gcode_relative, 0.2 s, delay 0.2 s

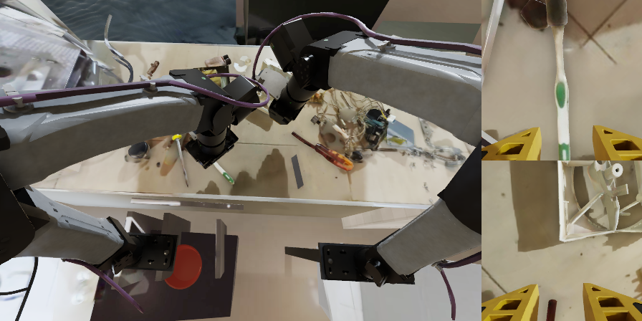R 366 -76 79, 29 10 -95, 83 -53 20, 27. L 237 101 61, 11 13 -99, 71 -70 -1, 32. Camera 28 18 540, 37 2 -93, 5 -100 0

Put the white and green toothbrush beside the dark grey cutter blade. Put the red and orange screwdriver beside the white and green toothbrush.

T1 G91 G1 X-13.4 Y-25.0 Z-4.3 A-1.2 B2.6 C-0.9 S57.5
T2 G91 G1 X0.0 Y0.0 Z0.0 A0.0 B0.0 C0.0 S32.5
